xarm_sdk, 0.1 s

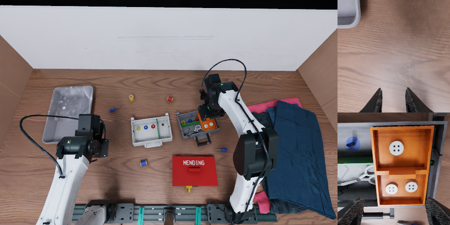R 404 -177 106, 5 1 -100, 24 -97 0, 58. L 232 296 172, 24 23 -94, 6 -97 -23, 21. Camera 41 18 876, 45 -1 -89, 0 -100 1
right.set_servo_cartesian([404.4, -177.2, 106.4, 179.9, -3.1, 14.0])
right.set_gripper_position(542)
left.set_servo_cartesian([232.1, 295.8, 171.8, -166.4, -14.3, 0.0])
left.set_gripper_position(197)

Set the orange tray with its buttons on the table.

right.set_servo_cartesian([411.3, -179.0, 105.6, 179.5, -3.7, 14.4])
right.set_gripper_position(546)
left.set_servo_cartesian([232.2, 295.8, 171.6, -166.3, -14.3, -0.1])
